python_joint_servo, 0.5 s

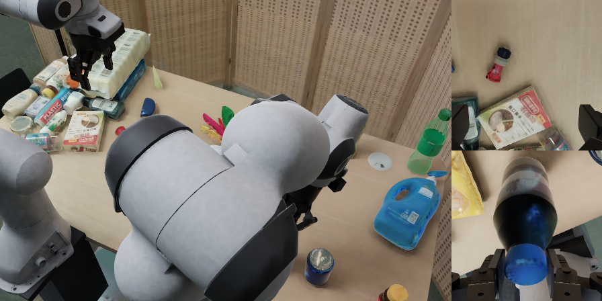R joints 8 -31 -28 -164 -8 111 -26, 220 -301 178, -37 21 -91, -47 -88 -1, 31. L joints 1 -41 0 -154 1 113 44, 329 258 310, 1 1 -100, -100 -2 -1, 85. Camera -305 -441 1023, 59 31 -75, 47 -89 0
right.servo_j([0.139, -0.545, -0.481, -2.859, -0.134, 1.937, -0.457])
right.gripper.move(0.031)
left.servo_j([0.016, -0.721, 0.006, -2.693, 0.015, 1.981, 0.773])
left.gripper.move(0.085)

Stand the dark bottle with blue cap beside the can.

right.servo_j([0.143, -0.477, -0.493, -2.863, -0.150, 2.010, -0.478])
right.gripper.move(0.000)
